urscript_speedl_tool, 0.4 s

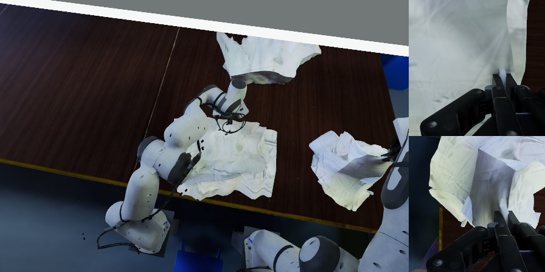R 624 633 187, 0 100 0, 8 0 100, 9. L 151 1047 542, -1 100 -3, 15 4 99, 9. Camera 1218, 0 92 39, 100 0 0

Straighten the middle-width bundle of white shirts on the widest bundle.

speedl(in_tool([0.000, 0.000, 0.000, 0.00, 0.00, 0.00]), a=5) # right
rq_move(255) # right
speedl(in_tool([0.028, -0.035, -0.087, 0.01, 0.00, 0.00]), a=5) # left
rq_move(255) # left
